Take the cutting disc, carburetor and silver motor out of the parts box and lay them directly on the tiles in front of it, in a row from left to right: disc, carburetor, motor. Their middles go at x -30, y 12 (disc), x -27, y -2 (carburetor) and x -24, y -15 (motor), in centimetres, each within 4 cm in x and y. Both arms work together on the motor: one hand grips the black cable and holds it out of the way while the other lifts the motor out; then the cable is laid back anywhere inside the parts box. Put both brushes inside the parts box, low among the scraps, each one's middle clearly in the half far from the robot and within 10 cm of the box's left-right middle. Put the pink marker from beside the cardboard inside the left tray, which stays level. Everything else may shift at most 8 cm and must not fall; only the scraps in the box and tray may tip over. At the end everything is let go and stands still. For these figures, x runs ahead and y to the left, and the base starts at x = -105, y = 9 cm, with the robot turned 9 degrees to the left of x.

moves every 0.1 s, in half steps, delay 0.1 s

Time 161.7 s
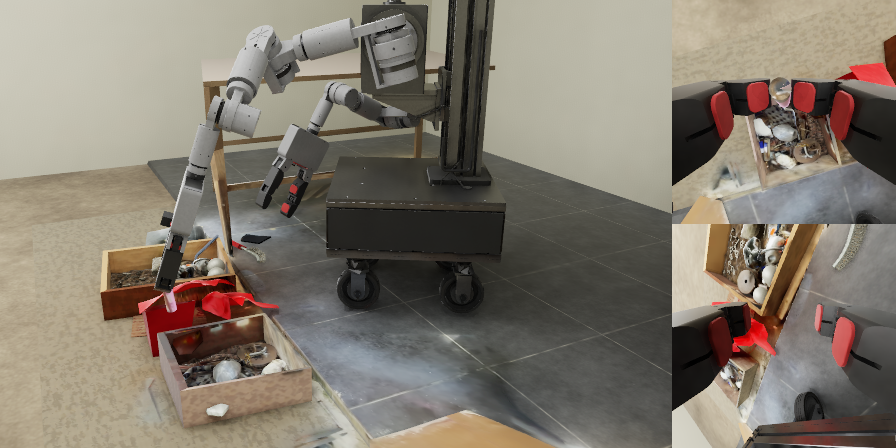C520 R446671759456587477558547567106e547604822 L396664589466594496487500599002e455527651 E500560

B521498485
B521498485
B520498485
B520498485
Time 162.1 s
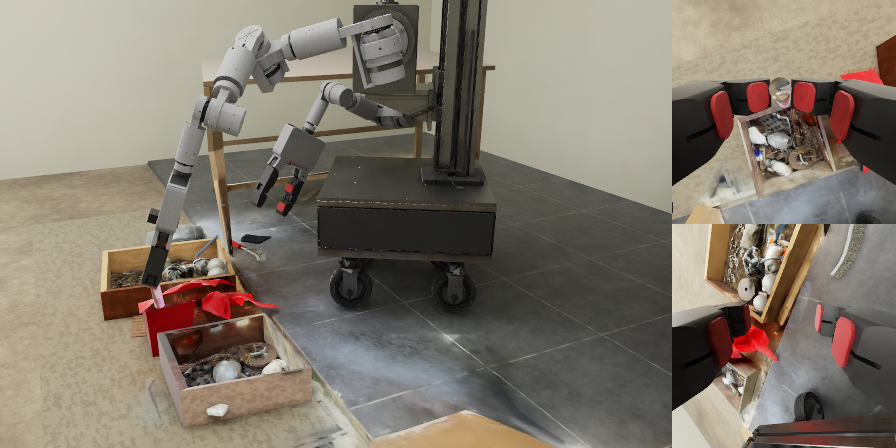C520 R441671763455587478559547565106e544604823 L387664594466594497489500599002e448527654 E500560

B520498486
B520498486
B520498486
B520498485
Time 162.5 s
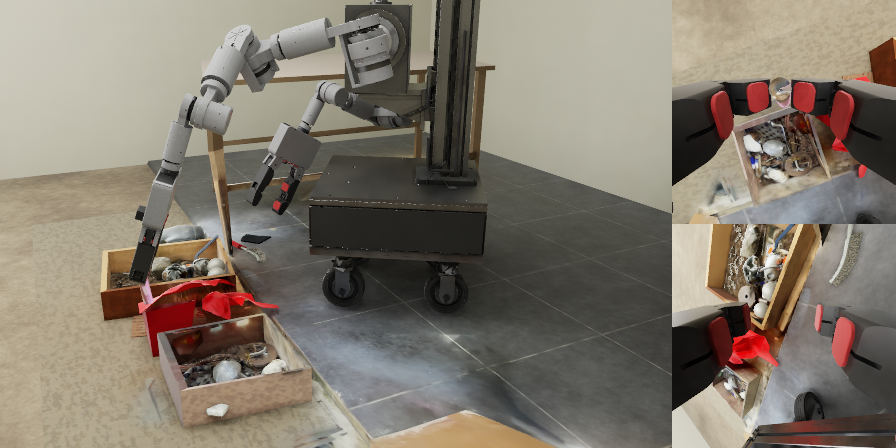C520 R437671767455587479561547564106e541604824 L378664599466594497492500600002e441527658 E500560

B520498485
B521498485
B521498486
B521498486
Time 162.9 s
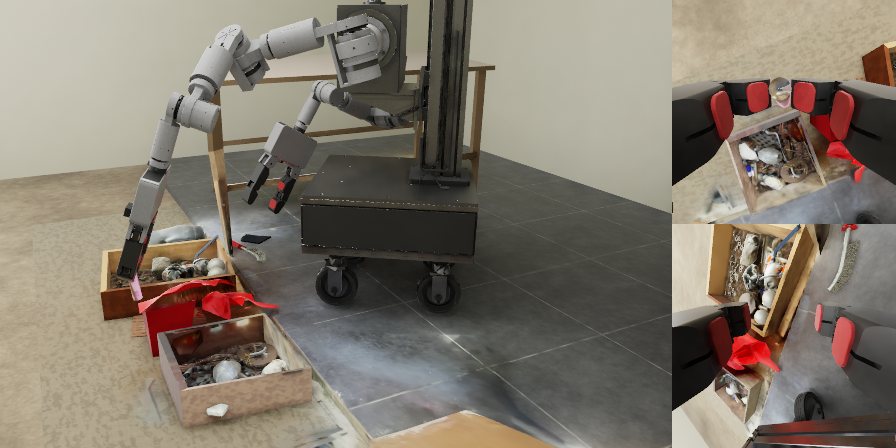C520 R433671771454587480563547562106e538604825 L370664604466594498495500600002e434527662 E500560

B521498486
B520498486
B520498485
B520498485
